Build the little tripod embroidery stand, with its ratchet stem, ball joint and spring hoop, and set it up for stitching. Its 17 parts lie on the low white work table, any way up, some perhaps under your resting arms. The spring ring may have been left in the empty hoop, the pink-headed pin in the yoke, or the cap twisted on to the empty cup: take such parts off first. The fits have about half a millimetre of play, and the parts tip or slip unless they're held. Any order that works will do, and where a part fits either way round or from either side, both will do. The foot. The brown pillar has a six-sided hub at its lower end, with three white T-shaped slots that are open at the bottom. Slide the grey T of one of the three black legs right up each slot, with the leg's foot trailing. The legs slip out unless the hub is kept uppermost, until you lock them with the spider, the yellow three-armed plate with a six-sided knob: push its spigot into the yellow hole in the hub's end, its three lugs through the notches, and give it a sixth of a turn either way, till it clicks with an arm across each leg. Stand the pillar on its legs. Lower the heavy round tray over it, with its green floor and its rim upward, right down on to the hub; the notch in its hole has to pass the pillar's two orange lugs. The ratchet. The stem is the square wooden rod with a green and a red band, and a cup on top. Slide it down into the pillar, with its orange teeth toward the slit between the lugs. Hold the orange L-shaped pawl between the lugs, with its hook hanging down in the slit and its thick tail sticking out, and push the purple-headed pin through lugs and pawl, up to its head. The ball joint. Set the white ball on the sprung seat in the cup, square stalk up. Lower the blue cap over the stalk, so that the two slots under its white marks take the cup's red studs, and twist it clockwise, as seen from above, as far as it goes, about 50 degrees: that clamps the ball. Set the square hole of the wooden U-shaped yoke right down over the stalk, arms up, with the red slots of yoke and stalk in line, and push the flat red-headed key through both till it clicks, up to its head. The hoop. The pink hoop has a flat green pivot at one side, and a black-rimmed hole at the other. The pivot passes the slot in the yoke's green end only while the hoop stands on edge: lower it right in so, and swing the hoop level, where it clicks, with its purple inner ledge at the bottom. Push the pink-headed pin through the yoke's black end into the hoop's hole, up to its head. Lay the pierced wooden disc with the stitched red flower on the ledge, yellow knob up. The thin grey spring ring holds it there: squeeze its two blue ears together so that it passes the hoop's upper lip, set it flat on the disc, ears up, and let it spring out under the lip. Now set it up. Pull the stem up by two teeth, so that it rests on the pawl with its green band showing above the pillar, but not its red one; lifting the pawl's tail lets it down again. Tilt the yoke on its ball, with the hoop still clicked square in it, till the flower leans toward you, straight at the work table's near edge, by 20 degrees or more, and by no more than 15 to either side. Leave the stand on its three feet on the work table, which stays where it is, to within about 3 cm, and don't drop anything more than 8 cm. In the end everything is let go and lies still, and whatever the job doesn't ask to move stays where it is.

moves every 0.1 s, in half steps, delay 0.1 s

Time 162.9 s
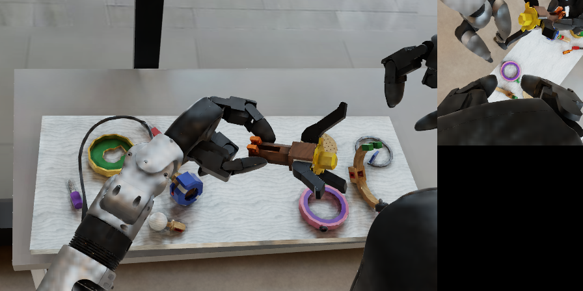C551 R572621366461589475427487567032e618614318 L530638359594518471532478592022e476645308

R500500500500500500505 L495500516526498543490
R500500500500500500505 L493500515526498543490
R500500500500500500505 L493500515526498543490
R500500500500500500505 L493500515526498543490
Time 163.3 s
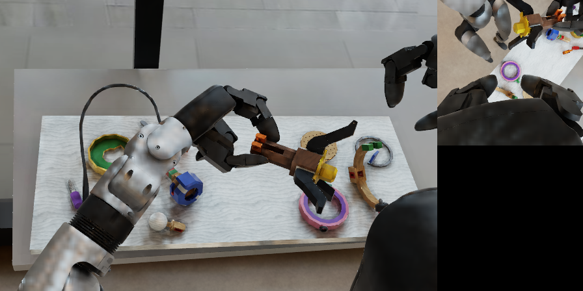C551 R572621366461589475427487567032e618614318 L531638360586544473540475588022e474640311

R500500500500500500505 L493500515528498543490
R500500500500500500505 L492500517528498543490
R500500500500500500505 L490500519528498543490
R500500500500500500505 L490500519528498543490
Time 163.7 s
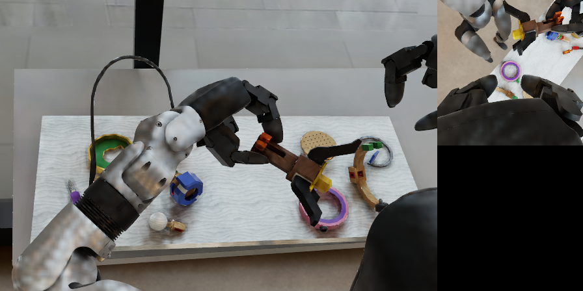C551 R572621366461589475427487567032e618614318 L532639361572566479549473583022e474635314

R500500500500500500505 L488500521528496543490
R500500500500500500505 L490500521528496541490
R500500500500500500505 L488500521528496541490
R500500500500500500505 L488498523528496541490
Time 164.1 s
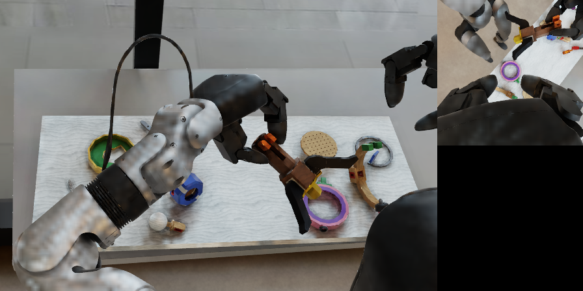C551 R572621366461589475427487567032e618614318 L532640362553584487558475578022e474630317

R500500500500500500505 L488498523530496543490
R500500500500500500505 L488498525530496541490
R500500500500500500505 L488500523530496541490
R500500500500500500505 L488498525530496541490
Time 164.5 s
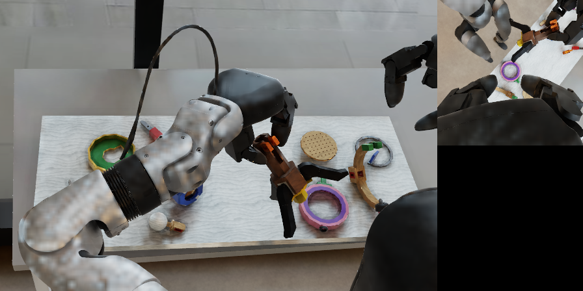C551 R572621366461589475427487567032e618614318 L532642364531595499565480573022e476626320

R500500500500500500505 L490498525532496541490
R500500500500500500505 L492498525533496539490
R500500500500500500505 L492498525533496539490
R500500500500500500505 L492498525533496539490
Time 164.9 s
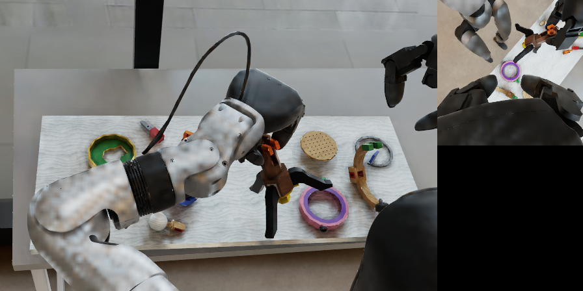C551 R572621366461589475427487567032e618614318 L532645365507599512572487568022e478622323

R500500500500500500505 L489498527533496539490
R500500500500500500505 L491500527533498539490
R500500500500500500505 L491500527535498539490
R500500500500500500505 L493502528535498539490
